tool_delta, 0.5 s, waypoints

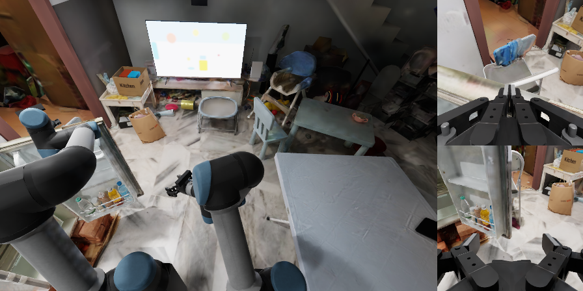R -227 895 564, -74 47 48, 55 0 84, 85. L -823 640 698, -55 66 51, 68 -1 73, 1. Camera 1678, 2 72 69, 100 -3 0

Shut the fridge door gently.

R500500500500500500501 L473481473500499500499
